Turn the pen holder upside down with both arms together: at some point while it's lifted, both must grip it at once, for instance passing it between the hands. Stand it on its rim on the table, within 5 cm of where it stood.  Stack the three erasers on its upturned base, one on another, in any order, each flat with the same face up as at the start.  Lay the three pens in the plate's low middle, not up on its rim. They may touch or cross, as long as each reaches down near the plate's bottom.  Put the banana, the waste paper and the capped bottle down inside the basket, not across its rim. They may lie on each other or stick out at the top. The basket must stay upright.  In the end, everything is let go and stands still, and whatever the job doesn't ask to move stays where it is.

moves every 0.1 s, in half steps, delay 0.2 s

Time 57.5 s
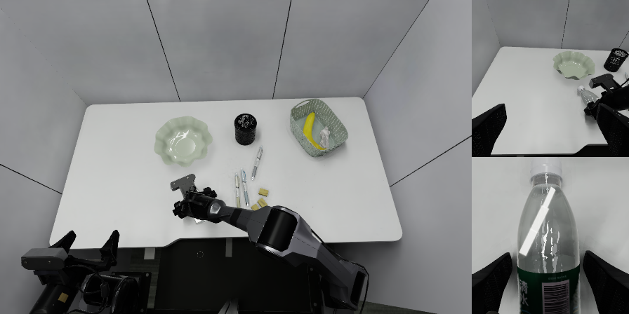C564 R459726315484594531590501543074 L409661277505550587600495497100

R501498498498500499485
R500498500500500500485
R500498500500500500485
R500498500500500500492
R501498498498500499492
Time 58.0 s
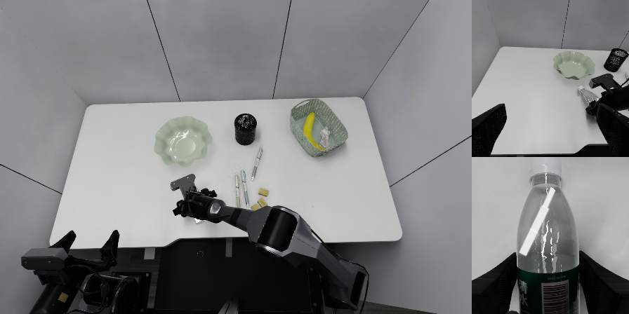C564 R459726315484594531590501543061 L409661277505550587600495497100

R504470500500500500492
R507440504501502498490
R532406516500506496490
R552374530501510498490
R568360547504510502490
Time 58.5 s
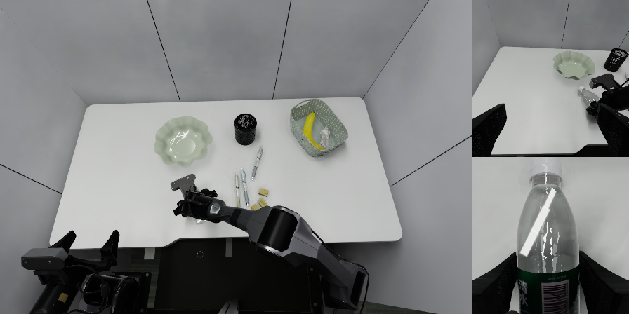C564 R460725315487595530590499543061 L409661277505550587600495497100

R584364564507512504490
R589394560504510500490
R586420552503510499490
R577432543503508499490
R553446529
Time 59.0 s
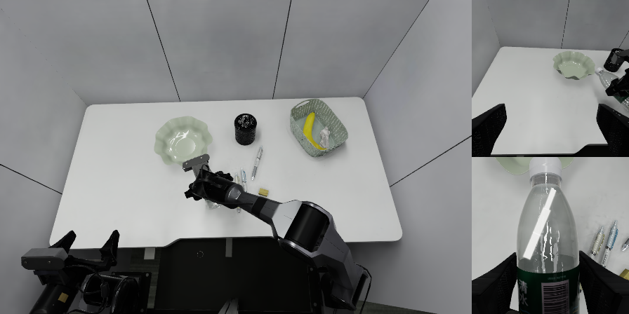C564 R475706324492594532593495537061 L409661277505550587600495497100

R552446530502506501490
R558444536501506503490
R568442538502506501490
R554448531503506504490
R556450532504506502490
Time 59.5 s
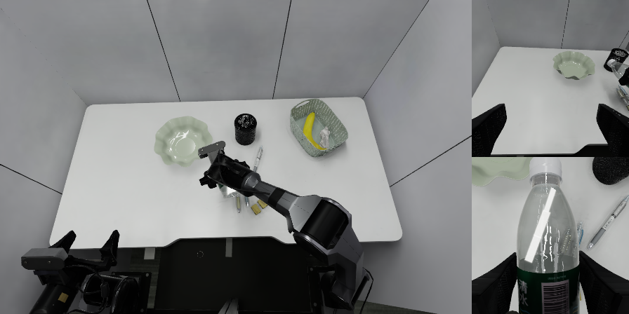C564 R487700331496595532594492533061 L409661277505550587600495497100

R563450536504506502490
R570448539502506501490
R557452533504506502490
R557454533504506502490
R562452537504506502490
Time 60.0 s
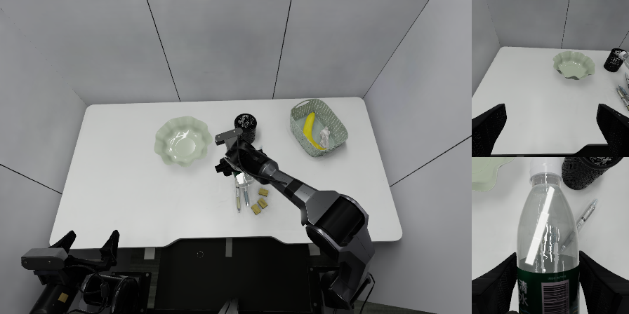C564 R501695339500595532595490528061 L409661277505550587600495497100

R571450542504506502490
R555454534505504503490
R556452537505504503490
R558450540507506504490
R567448545505506503490
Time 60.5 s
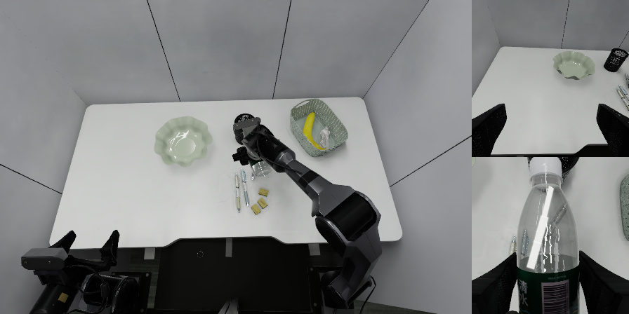C564 R513693345504595531596488525061 L409661277505550587600495497100

R556452537507506504490
R557454537507506504490
R561458539505506503490
R568456547506506501490
R555460538506504501490
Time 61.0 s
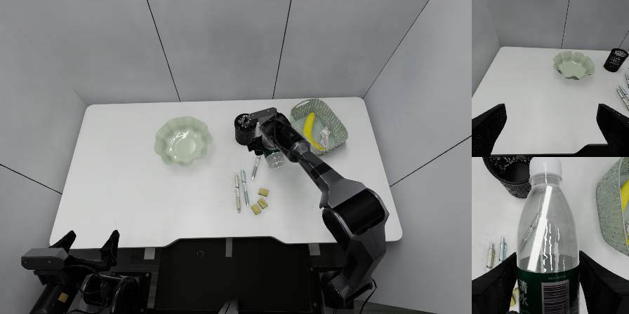C564 R525691351506595531597487522061 L409661277505550587600495497100

R557470537504504500490
R563476540504504502490
R571476546504506500490
R556474537504506502490
R556476537504506500490
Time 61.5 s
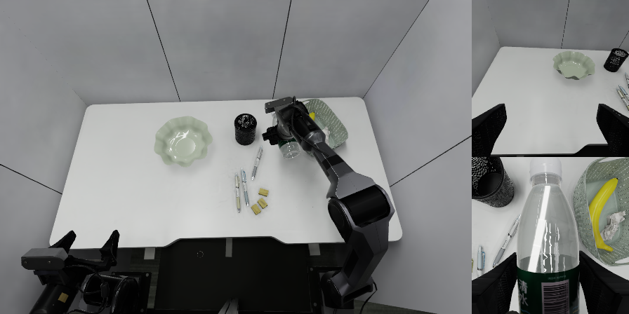C564 R539689360509595531597485518061 L409661277505550587600495497100

R561480539504506500490
R569482545504506500490
R556482535
R558486536504504500490
R562490537504506500490
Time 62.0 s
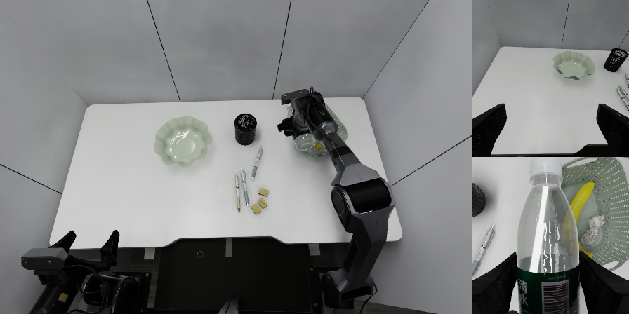C564 R550690366512595530598483514061 L409661277505550587600495497100

R567496545504506500490
R554490536504504502490
R553498533502504501490
R554508536503506499490
R558518540504506500490
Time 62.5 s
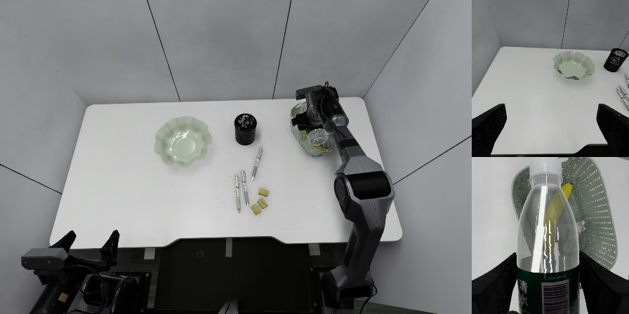C564 R562695373515595528598482511061 L409661277505550587600495497100

R543508530504504500490
R538516528504504500490
R528518529507504499490
R522520531507504499490
R523518529507504499490
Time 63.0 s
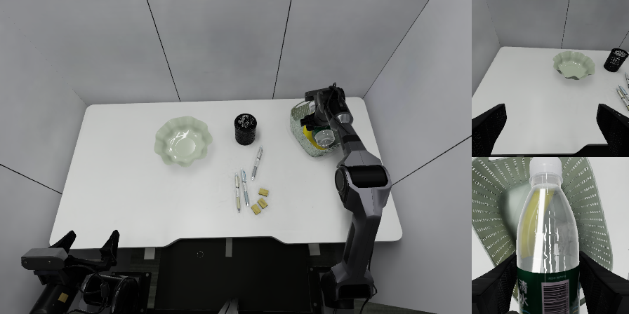C564 R572705376517596522598481508061 L409661277505550587600495497100

R521504526507504499490
R520494523509504500490
R513488522512504499490
R510486521512502499490
R508486520509502500490
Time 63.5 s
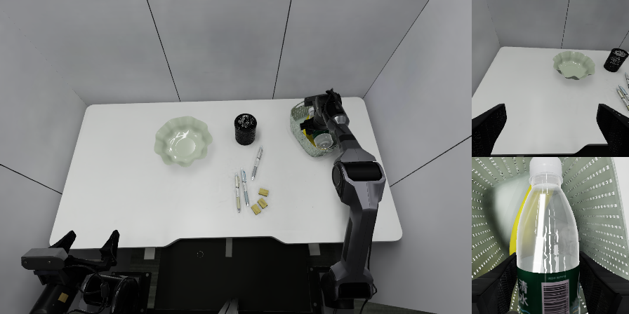C564 R573714378517597520598481508061 L409661277505550587600495497100

R508490515507502499490
R507492513507502499490
R508488515509502500490
R508484515509502500490
R507482513509502500490
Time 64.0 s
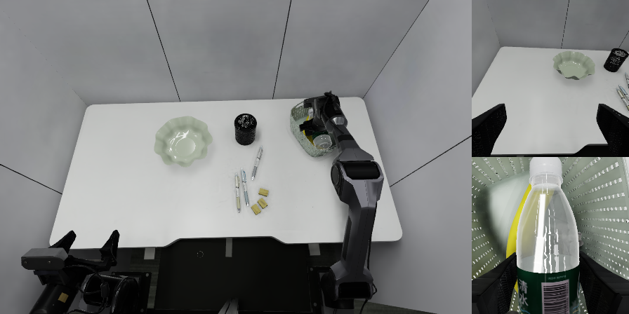C564 R574717379518596520598481507061 L409661277505550587600495497100

R508480511507502499490
R506480510506500501490
R506478510
R506478510
R506478510506502501490
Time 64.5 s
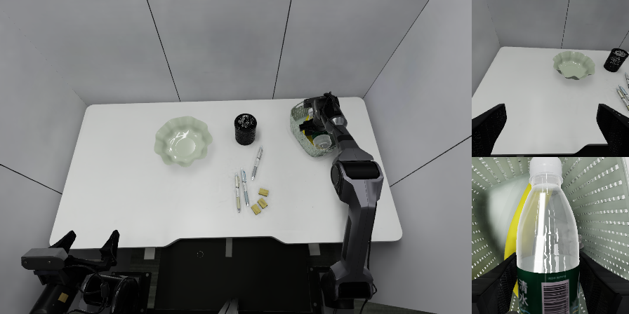C564 R574718379518596521598480506061 L409661277505550587600495497100

R506478510506502501490
R506478510506502501490
R506478510506500501490
R506478510506500501490
R506478510
R504478509506502501490
R504478509506500501490
R503478508
R503478508
R504478509506500501514
R503478508506500501513
R503478508506500501509
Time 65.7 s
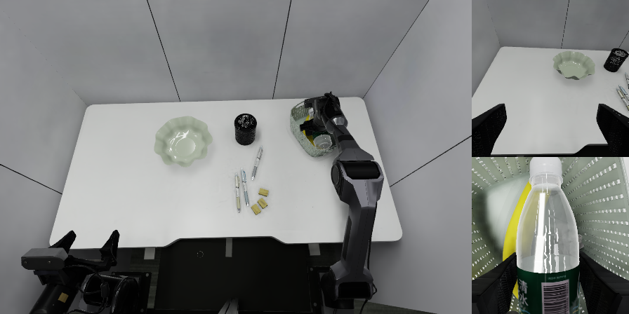C564 R574718379518596521598480506063 L409661277505550587600495497100

R501484507
R502486505
R502486505
R502486505
R502486505
R502486505
R502486505
R502488505
R501490503
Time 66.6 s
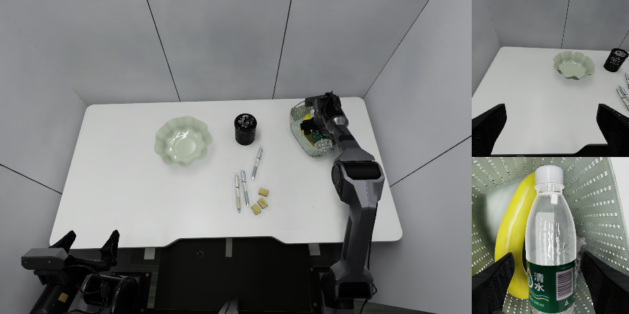C564 R574716380518596522598480506073 L409661277505550587600495497100

R502494501
hold
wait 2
R500472500502500501500 L506478514496502498500
R500446500504500500500 L511454528492504498500
R501412485508504502500 L522426558487508496500
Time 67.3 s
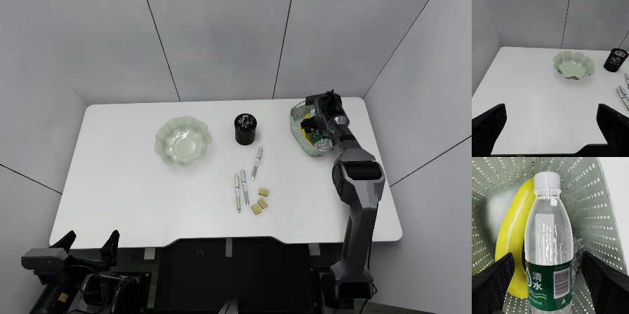C564 R575715381518595524598480506073 L409661277505550586600495497100

R504392466510506503500 L534408580483512494500
R505408445510510507500 L541418588485510495500
R508436430509512509500 L539434584488508496500
R511458425508514511500 L537448579492506498500
R506480447507510508500 L529464555495506497500
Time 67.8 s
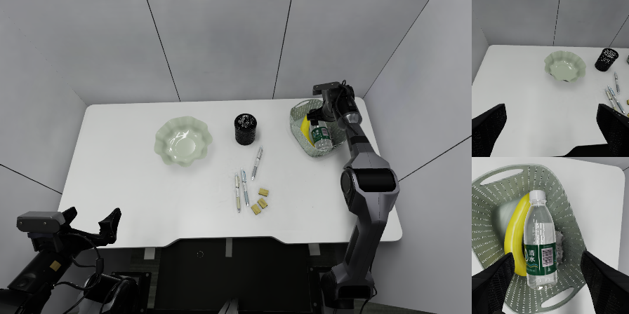C564 R576695377518593532598480502073 L415648289511560579599492492100

R506478447509510509500 L533470554495506497460
R507476441511512510500 L541472561494504499460
R508472430513514511500 L547470572492504498460
R505480449510510507500 L532476556496502500466
R506480447512510508500 L533484554496502500479
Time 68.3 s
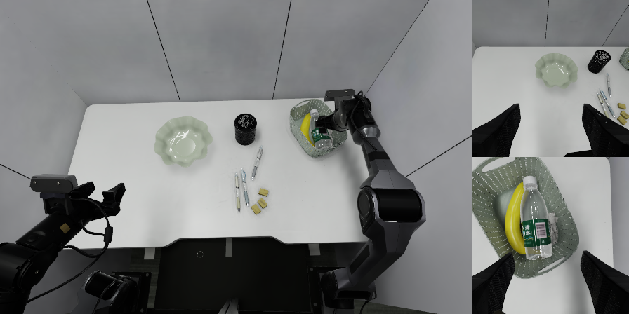C564 R578687364516591538599485494073 L422642302516565574599490488061

R508482439511510510500 L544486560494504499492
R510478427513512511500 L554486571494506499500
R507484445509510509500 L542488554
R507486445509510509500 L545494554496504498500
R507486436511512510500 L552500557494504499500
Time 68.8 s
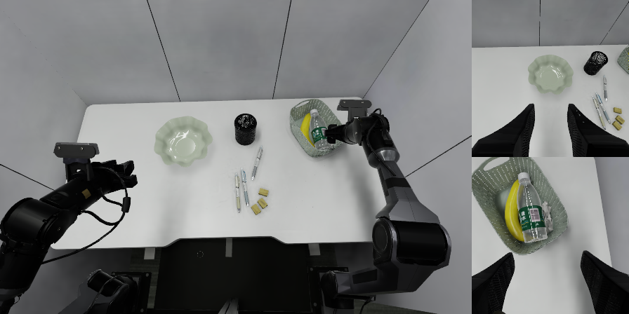C564 R581680352515588545599490487073 L430641314516571569599490486034

R511484425513512511500 L559498565496504500500
R505490445509510509500 L546496552
R507502445509508509500 L548504551497504501500
R507514441508508506500 L552506553496504500500
R509520428510508507500 L564510561496504500500
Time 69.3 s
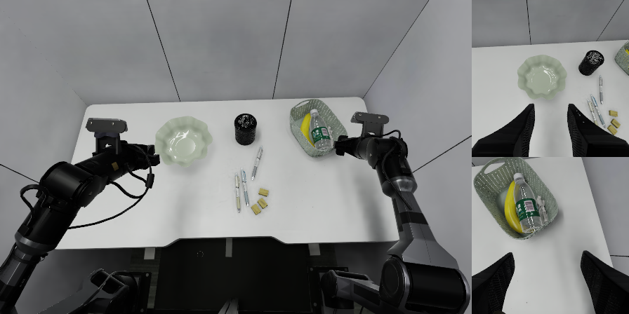C564 R583675340514584552598496479073 L439643325517575564598491484034

R506518447506506505500 L549508545
R501512471504504506500 L550514543498504499500
R497510492 L556516546498504499500
R496510498 L565522553497504501500
R496510498 L552516539
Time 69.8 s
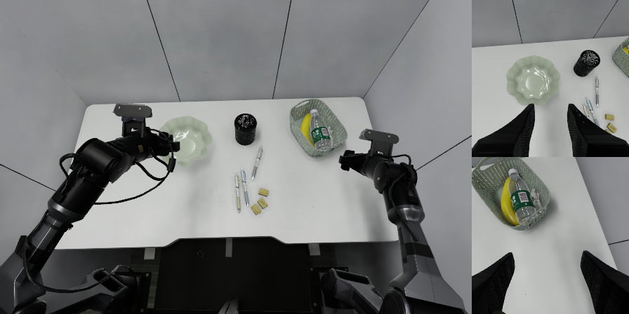C564 R585676330514582556597500475073 L449647334518578559598491482034

R497510496 L553520537497504501500
R497510496 L556522539
R497512496 L567530545497504501500
R496512498 L551524532
R496510498 L552526530497504501500
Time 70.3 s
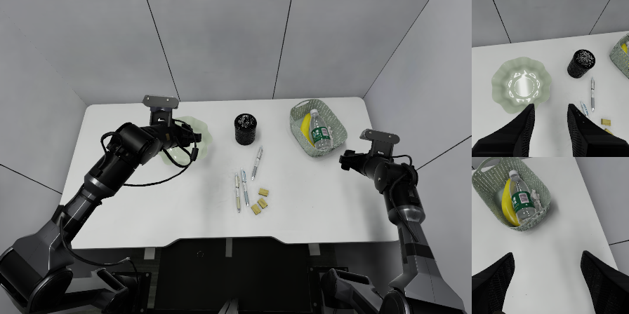C564 R585676330514581556597501475073 L461653342518581555598492480034

R496510498 L556530530
R497510496 L567538536497504501500
R497512496 L552528526
R496512498 L550530525497504501500
R496512498 L555536523
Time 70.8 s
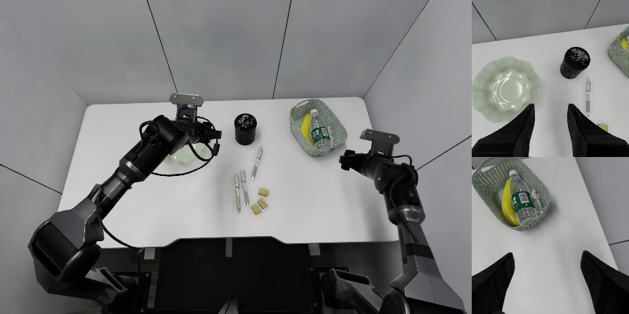C564 R585676330514581556597501475073 L473663349518584551597493478034

R495510497 L565544526497504501500
R495510497 L551534519
R496510498 L549536518499504502500
R496510498 L552540517499502502500
R495510497 L561550517499504502500
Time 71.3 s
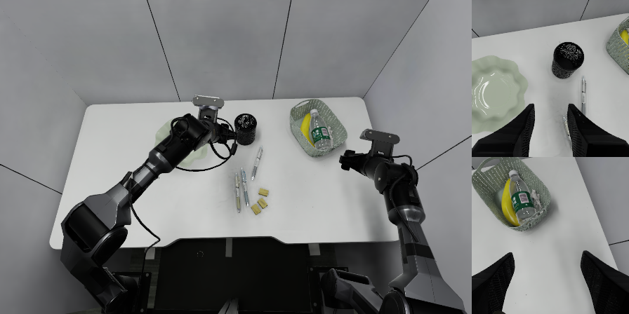C564 R585676330514581556597501475073 L482672352518586547597494476034

R495510497 L549538513
R496512498 L548540511500502500500
R496510498 L550544512500502500500
R496510498 L559554512499504502500
R495510497 L547540510
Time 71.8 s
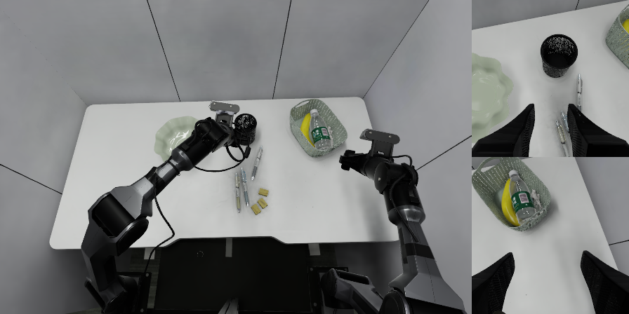C564 R585676330514581556597501475073 L490682354516588545596495474034

R495510497 L545544504499504502500
R496510498 L547548503499502502500
R495512497 L552558503499502502500
R495510497 L541544503
R496510498 L540546500500502500500
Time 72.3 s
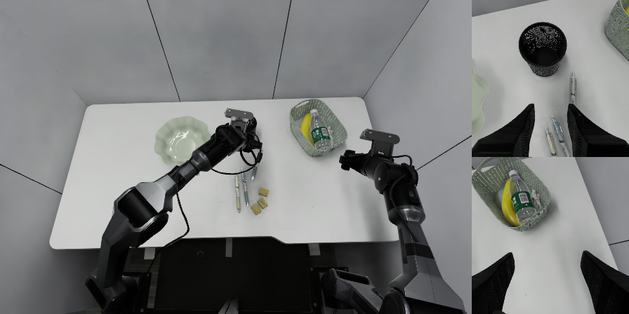C564 R585676330514581556597501475073 L499694355515590542596497472034

R495510497 L543550499500504500500
R495510497 L547554499500504500500
R496510498 L539544497
R496510498 L532540498499502502500
R495510497 L525532499
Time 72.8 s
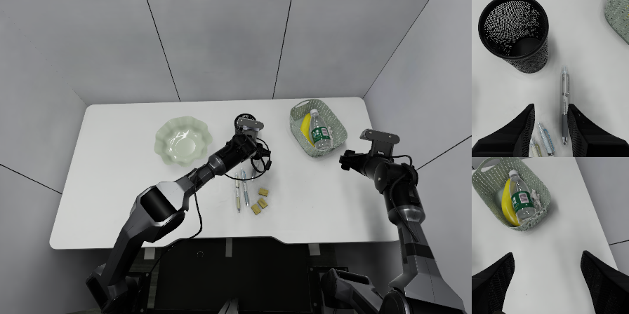C564 R585676330514581556597501475073 L506707354514591539595498470034

R495510497 L523528498502502501500
R496510498 L520526496
R496510498 L519518498502502501500
R495512497 L518512500
R495510497 L515508501
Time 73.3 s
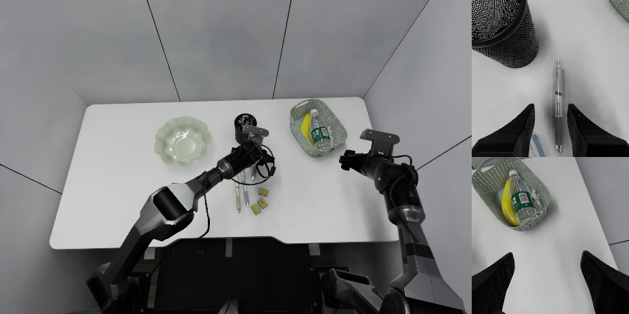C564 R585676330514581556597501475073 L510716353512592537595500469034

R496510498 L513508500
R495510497 L515508501501500498500
R495512497 L515508501
R496510498 L513502502
R496510498 L509498500
